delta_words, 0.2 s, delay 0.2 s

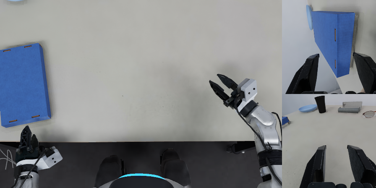R 219 800 278, -65 16 75, 76 15 63, 30. L -327 860 132, -17 37 91, 7 93 -36, 47. Camera 938, 0 96 28, 100 0 0

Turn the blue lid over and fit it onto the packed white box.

done
